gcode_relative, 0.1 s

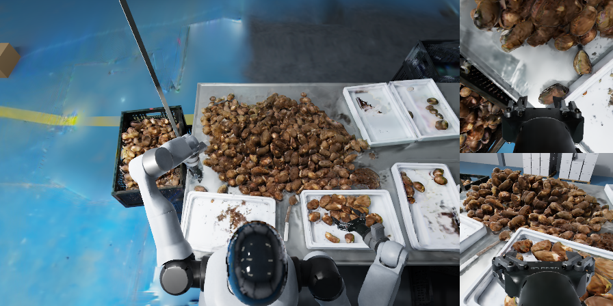R 308 -459 144, 75 31 -58, 38 -92 0, 102. L 512 255 84, -9 0 -100, -73 -68 7, 56. Camera -93 42 1402, 50 2 -86, 1 -100 -2

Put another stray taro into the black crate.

T2 G91 G1 X-4.1 Y-25.9 Z0.7 A-1.1 B0.1 C2.0 S61.9
